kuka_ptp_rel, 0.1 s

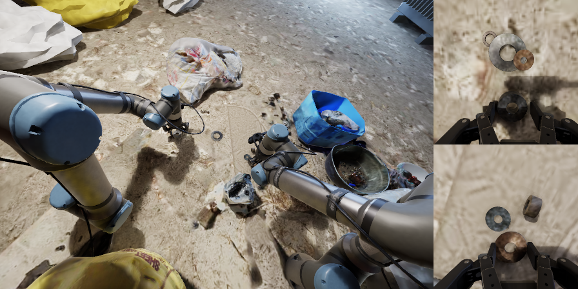R joints -42 -109 -117 -44 91 3, 434 -185 9, 0 0 -100, 70 -71 0, 55. L joints -96 -105 -122 -45 90 -26, 454 288 18, 0 0 -100, 34 -94 0, 62. Camera 1 0 850, 49 6 -87, 29 -95 10

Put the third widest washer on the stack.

R: PTP_REL {A1 0.00, A2 0.54, A3 0.23, A4 -0.79, A5 0.00, A6 0.00}
R: GRIP(44.9)
L: PTP_REL {A1 -0.02, A2 0.55, A3 0.24, A4 -0.80, A5 0.00, A6 -0.01}
L: GRIP(62.0)
